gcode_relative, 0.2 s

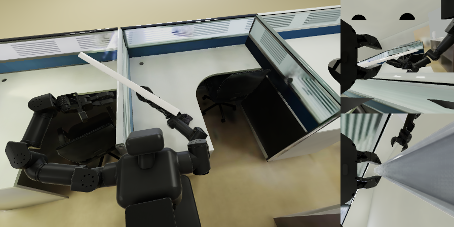R 560 21 369, 43 70 57, 66 -67 34, 46. L 465 179 440, 36 -89 -27, 15 34 -93, 60. Camera -225 -68 1200, 56 -9 -83, -17 -99 -1

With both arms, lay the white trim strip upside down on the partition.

T1 G91 G1 X-0.9 Y5.1 Z1.2 A1.9 B2.2 C0.6 S0.0
T2 G91 G1 X3.0 Y4.8 Z-0.8 A-0.7 B0.2 C0.2 S60.3
